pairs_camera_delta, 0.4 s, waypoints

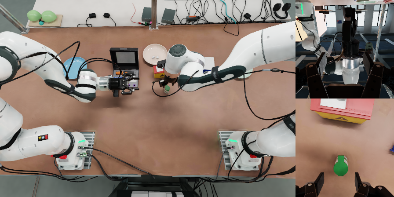R 137 -88 907, 3 33 95, 96 -27 7, 61. L -58 -90 829, 100 -1 -2, 0 -95 30, 69. Camera 940, -3 -32 -95

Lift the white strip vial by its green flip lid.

R: position x=+0 y=+1 z=+2 rotation rx=+0.0 ry=+0.0 rz=-0.1 grip=+1 | L: position x=-1 y=+5 z=-1 rotation rx=-1.0 ry=+0.4 rz=+0.3 grip=-1
